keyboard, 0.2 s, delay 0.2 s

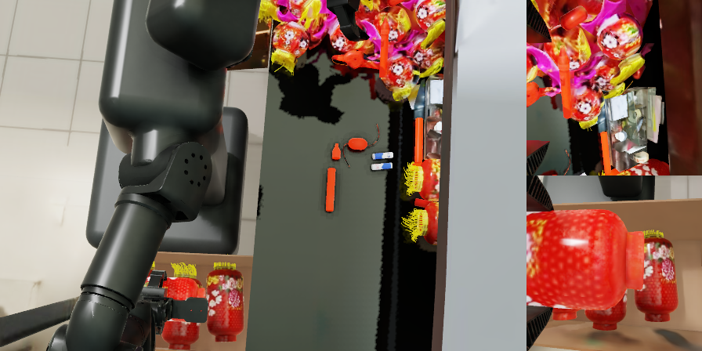R -237 1543 105, 0 98 19, -5 19 -98, 87. L 243 1332 702, 60 79 -14, -22 -1 -98, 94. Camera 1554, 0 97 25, 100 0 0

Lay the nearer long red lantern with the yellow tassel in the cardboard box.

R> a1 f41 x27
